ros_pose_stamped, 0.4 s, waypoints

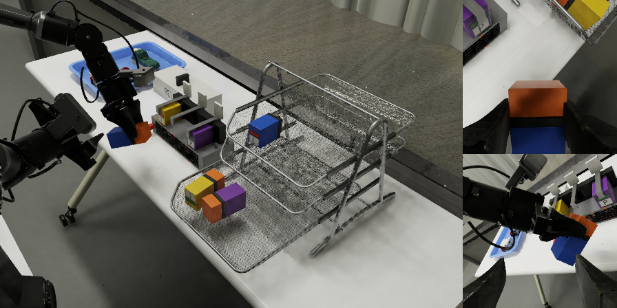R 239 -23 207, 81 53 -26, 26 -72 -64, 63. L 351 1 131, 16 -49 -86, -69 -67 25, 46. Camera 4 -789 704, 49 63 -61, 79 -61 1
right_pose: {position: {x: 0.2386, y: -0.0234, z: 0.2066}, orientation: {x: -0.791, y: 0.060, z: -0.484, w: 0.369}}
right_gripper: {position: 0.0630}
left_pose: {position: {x: 0.3514, y: 0.0013, z: 0.1312}, orientation: {x: 0.899, y: -0.348, z: 0.167, w: 0.205}}
left_gripper: {position: 0.0458}

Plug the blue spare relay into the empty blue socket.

right_pose: {position: {x: 0.2390, y: -0.0236, z: 0.2058}, orientation: {x: -0.791, y: 0.060, z: -0.484, w: 0.368}}
right_gripper: {position: 0.0640}
left_pose: {position: {x: 0.3519, y: 0.0038, z: 0.1563}, orientation: {x: 0.929, y: -0.178, z: 0.185, w: 0.268}}
left_gripper: {position: 0.0298}
